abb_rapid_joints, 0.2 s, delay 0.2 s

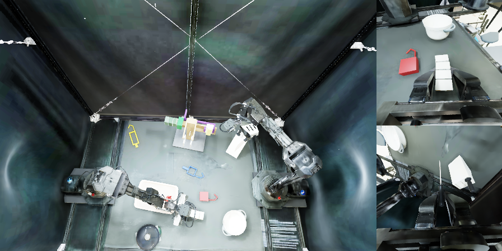R joints -55 -1 1 5 112 -69, 214 -303 246, -36 -18 -92, 89 22 -39, 10. L joints -15 28 30 -5 -28 4, -137 -53 21, -21 -84 -50, -97 24 0, 36. Camera -205 21 1227, 44 -2 -90, 1 -100 3
T_ROB_R: MoveAbsJ [-55.4,-0.8,1.1,4.9,111.9,-68.6], vmax, fine, tool0;
T_ROB_R: g_MoveTo 10.2;
T_ROB_L: MoveAbsJ [-15.5,27.6,30.0,-5.1,-27.9,3.8], vmax, fine, tool0;
T_ROB_L: g_MoveTo 36.0;

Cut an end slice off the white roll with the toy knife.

T_ROB_R: MoveAbsJ [-47.5,2.4,4.9,12.5,114.0,-43.2], vmax, fine, tool0;
T_ROB_R: g_MoveTo 0.0;
T_ROB_L: g_MoveTo 31.7;
